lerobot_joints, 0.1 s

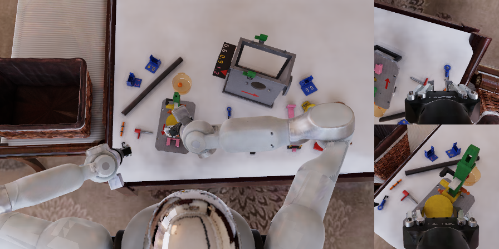R joints 16 61 -77 114 119 -19 58, 430 43 125, 43 27 -86, 53 -85 0, 64. L joints 8 -17 67 -127 58 3 52, 346 230 59, 40 -7 -91, -28 94 -19, 25. Camera 51 11 1278, 31 -1 -95, 0 -100 1
{"right_j1.pos": 16.3, "right_j2.pos": 60.9, "right_j3.pos": -76.8, "right_j4.pos": 113.7, "right_j5.pos": 118.9, "right_j6.pos": -19.2, "right_j7.pos": 58.3, "right_grip.pos": 63, "left_j1.pos": 8.2, "left_j2.pos": -16.6, "left_j3.pos": 66.7, "left_j4.pos": -126.9, "left_j5.pos": 57.9, "left_j6.pos": 3.4, "left_j7.pos": 51.5, "left_grip.pos": 25}

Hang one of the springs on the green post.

{"right_j1.pos": 16.3, "right_j2.pos": 60.9, "right_j3.pos": -76.8, "right_j4.pos": 113.7, "right_j5.pos": 118.9, "right_j6.pos": -19.2, "right_j7.pos": 58.3, "right_grip.pos": 23, "left_j1.pos": 7.2, "left_j2.pos": -18.8, "left_j3.pos": 66.5, "left_j4.pos": -126.1, "left_j5.pos": 57.6, "left_j6.pos": 1.8, "left_j7.pos": 55.5, "left_grip.pos": 26}
